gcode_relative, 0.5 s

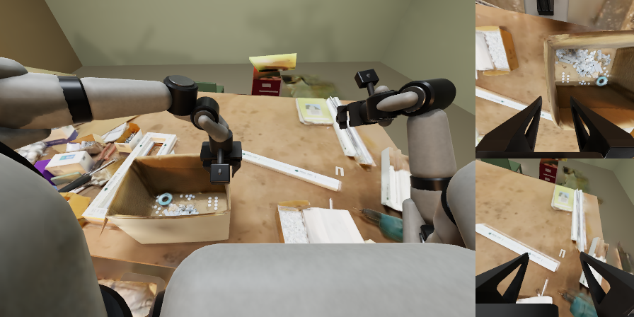R 553 -309 345, 75 -13 -65, 2 -98 21, 89. L 387 98 263, -7 1 -100, -3 100 1, 49. Base. Camera 62 58 659, 70 0 -72, 0 -100 0

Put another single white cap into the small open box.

T2 G91 G1 X23.5 Y57.1 Z-30.2 A0.0 B-0.4 C0.1 S50.3
